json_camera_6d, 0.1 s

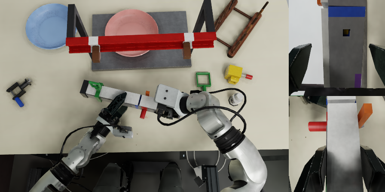R 43 29 756, -66 5 75, 25 -93 28, 38. L -59 10 770, 60 -77 22, 3 30 95, 76. Camera 830, 0 -28 -96
{"right": {"position": [0.043, 0.029, 0.756], "rotation": [-0.708, -0.376, -0.598, 0.251, -0.925, 0.284], "gripper": 0.038}, "left": {"position": [-0.059, 0.010, 0.770], "rotation": [0.802, 0.561, -0.204, 0.034, 0.298, 0.954], "gripper": 0.076}}

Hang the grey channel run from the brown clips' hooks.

{"right": {"position": [0.043, 0.030, 0.756], "rotation": [-0.708, -0.375, -0.598, 0.250, -0.926, 0.284], "gripper": 0.000}, "left": {"position": [-0.058, 0.009, 0.770], "rotation": [0.801, 0.561, -0.208, 0.034, 0.305, 0.952], "gripper": 0.036}}
